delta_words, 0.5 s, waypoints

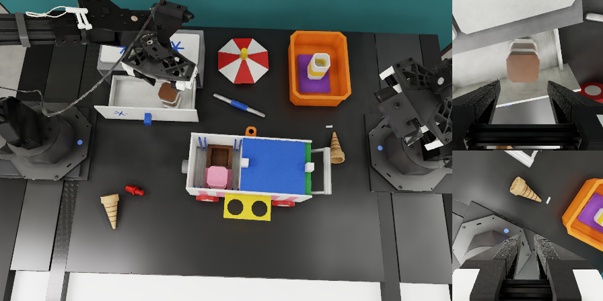R 315 559 211, -17 98 0, -47 -9 88, 17. L -134 671 338, 0 100 0, 95 0 -30, 54. Camera 791, 1 97 26, 100 -1 0

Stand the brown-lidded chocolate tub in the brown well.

R right 0 tipaway 0 open 1 L down 44 away 1 tipaway 0 open 1
